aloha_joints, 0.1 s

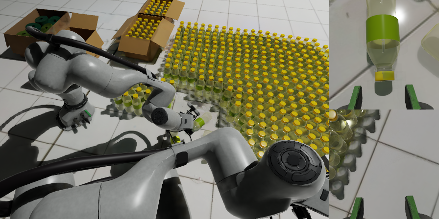R joints -27 -66 -15 -161 -17 124 5, 250 -628 384, 38 -28 -88, -56 -83 2, 52. L joints -102 37 42 -116 21 160 -81, 364 -182 85, 56 -5 -82, -10 -99 -2, 52. Camera -87 -467 953, 41 43 -81, 72 -69 0
[-1.784, 0.653, 0.728, -2.026, 0.371, 2.791, -1.418, 0.58, -0.471, -1.145, -0.268, -2.810, -0.291, 2.165, 0.082, 0.57]

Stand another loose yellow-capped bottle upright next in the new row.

[-1.789, 0.661, 0.736, -2.018, 0.372, 2.798, -1.434, 0.57, -0.471, -1.145, -0.268, -2.810, -0.291, 2.165, 0.082, 0.57]
